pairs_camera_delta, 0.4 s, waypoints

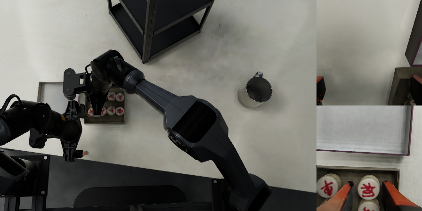R -198 -29 857, -36 29 89, -4 -95 29, 36. L -217 85 820, 23 24 94, -2 -97 25, 100. Camera 858, 9 -28 -96

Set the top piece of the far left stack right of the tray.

R: position x=-2 y=-1 z=+2 rotation rx=+0.2 ry=-0.7 rz=+0.0 grip=-2 | L: position x=-4 y=+6 z=+1 rotation rx=-1.4 ry=-1.1 rz=+0.6
